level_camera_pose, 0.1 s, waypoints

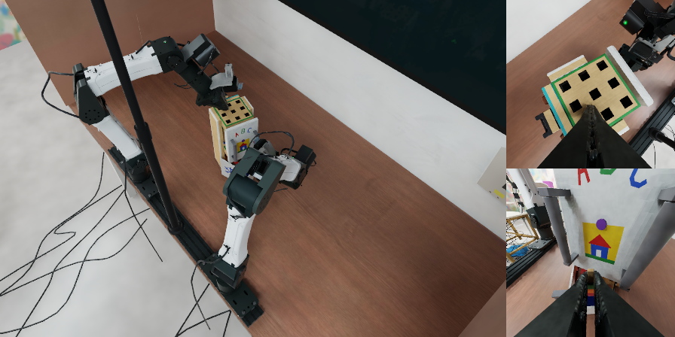R -12 927 711, -76 24 60, 62 -1 79, 7. L -86 783 806, 57 82 -3, -6 1 -100, 0. Camera 1070, 0 81 59, 100 0 0
R497732428424524560562499579007 L479696451557582497494501400000

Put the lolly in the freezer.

R497736428422524558560500580000 L477703452547588496495498400000
